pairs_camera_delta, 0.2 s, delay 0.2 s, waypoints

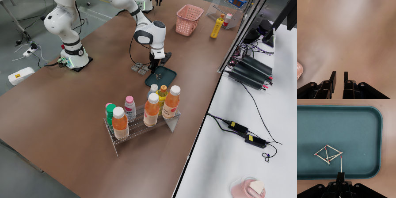R 31 -197 1168, -8 60 79, -51 66 -55, 0. L 79 -761 1298, -6 65 76, -99 6 -14, 18. Camera 884, 6 -59 -81

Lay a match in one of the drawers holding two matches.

R: position x=-8 y=-17 z=-9 rotation rx=+0.9 ry=+1.6 rz=+0.8 grip=-1 | L: position x=+0 y=+0 z=+1 rotation rx=+0.0 ry=-0.1 rz=-0.2 grip=-1
